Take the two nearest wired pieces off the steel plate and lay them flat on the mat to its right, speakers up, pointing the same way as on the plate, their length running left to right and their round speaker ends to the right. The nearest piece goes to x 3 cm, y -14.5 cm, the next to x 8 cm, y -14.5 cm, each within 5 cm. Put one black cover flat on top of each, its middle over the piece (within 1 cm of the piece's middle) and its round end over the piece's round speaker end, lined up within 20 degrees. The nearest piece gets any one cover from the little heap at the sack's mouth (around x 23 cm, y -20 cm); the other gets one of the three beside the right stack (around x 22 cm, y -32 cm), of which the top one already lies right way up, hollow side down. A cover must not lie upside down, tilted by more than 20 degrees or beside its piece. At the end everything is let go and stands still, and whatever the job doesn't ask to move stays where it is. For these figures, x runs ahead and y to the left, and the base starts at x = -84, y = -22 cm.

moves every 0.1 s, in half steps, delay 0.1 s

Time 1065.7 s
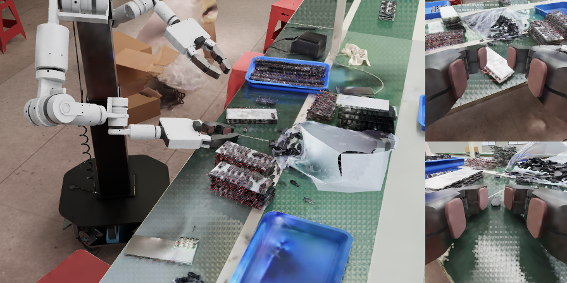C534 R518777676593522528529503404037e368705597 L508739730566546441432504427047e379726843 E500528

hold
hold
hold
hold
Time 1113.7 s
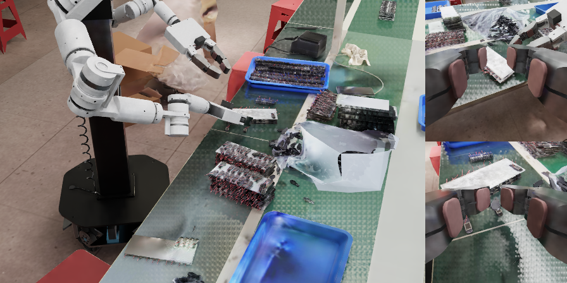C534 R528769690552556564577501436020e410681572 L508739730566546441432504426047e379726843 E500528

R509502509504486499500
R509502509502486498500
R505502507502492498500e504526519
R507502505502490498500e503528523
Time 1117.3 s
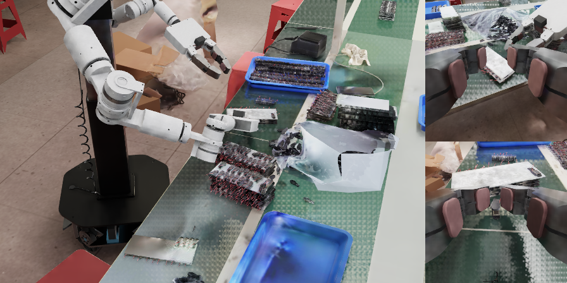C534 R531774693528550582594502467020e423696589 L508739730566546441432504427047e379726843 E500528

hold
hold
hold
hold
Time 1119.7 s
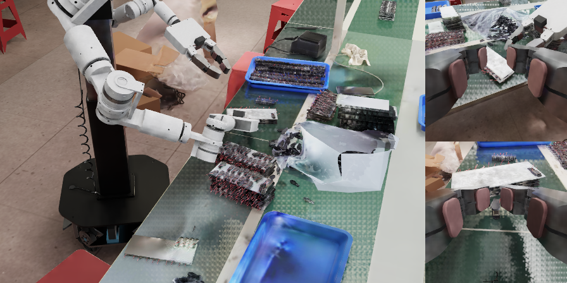C534 R531774693528550582594502467020e423696589 L508739730566546441432504427045e379726843 E500528

hold
hold
hold
hold
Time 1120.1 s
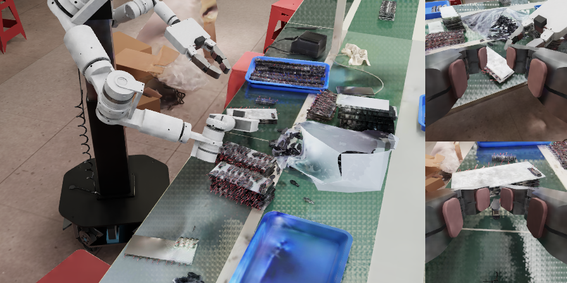C534 R531774693528550582594502467020e423696589 L508739730566546441432504427045e379726843 E500528

hold
hold
hold
hold
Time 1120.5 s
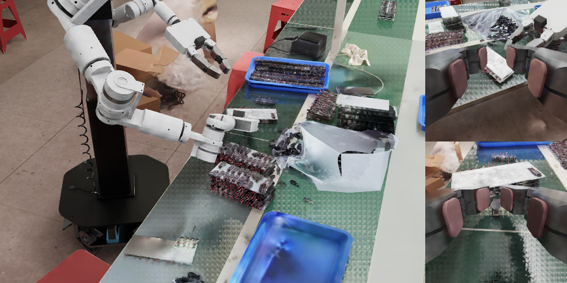C534 R531774693528550582594502467020e423696589 L508739730566546441432504427045e379726843 E500528

hold
hold
hold
hold
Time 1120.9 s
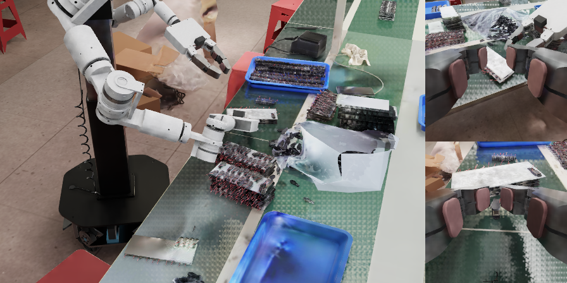C534 R531774693528550582594502467020e423696589 L508739730566546441432504427045e379726843 E500528

hold
hold
hold
hold
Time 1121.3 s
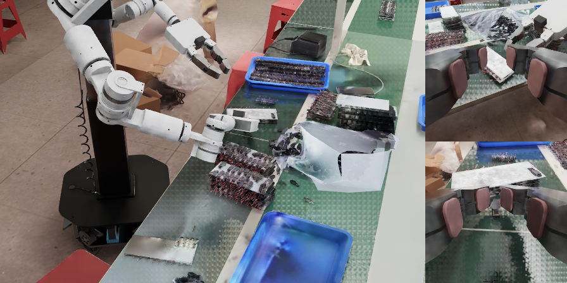C534 R531774693528550582594502467020e423696589 L508739730566546441432504427046e379726843 E500528

hold
hold
hold
hold
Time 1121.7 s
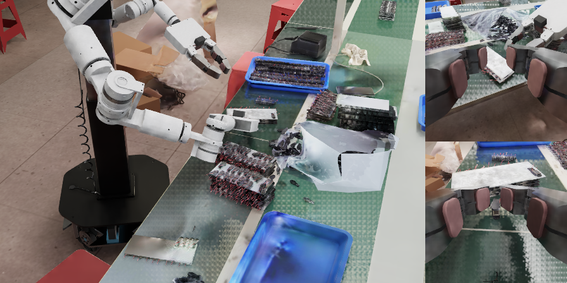C534 R531774693528550582594502467020e423696589 L508739730566546441432504427046e379726843 E500528

hold
hold
hold
hold
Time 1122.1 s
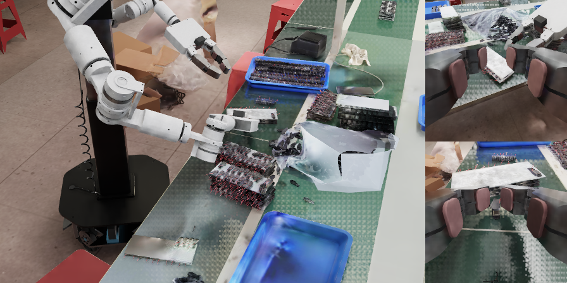C534 R531774693528550582594502467020e423696589 L508739730566546441432504427046e379726843 E500528

hold
hold
hold
hold
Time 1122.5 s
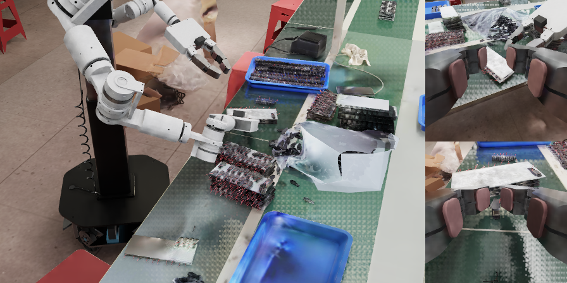C534 R531774693528550582594502467020e423696589 L508739730566546441432504427046e379726843 E500528

hold
hold
hold
hold
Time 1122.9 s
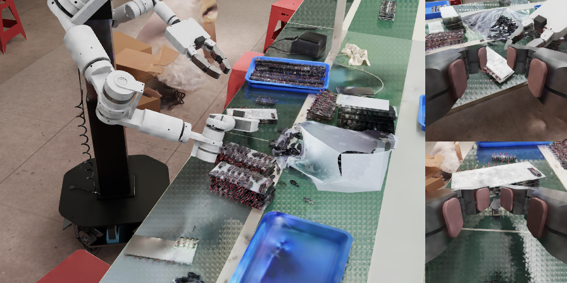C534 R531774693528550582594502467020e423697589 L508739730566546441432504427047e379726843 E500528

R501502496
R501502496
R499502494
R499500496
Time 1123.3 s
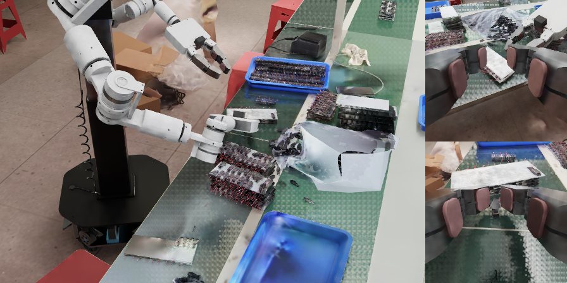C534 R531774692528550582594502467020e423697589 L508739730566546441432504427047e379726843 E500528

R500502498
R500504500
R500504500
R500504500
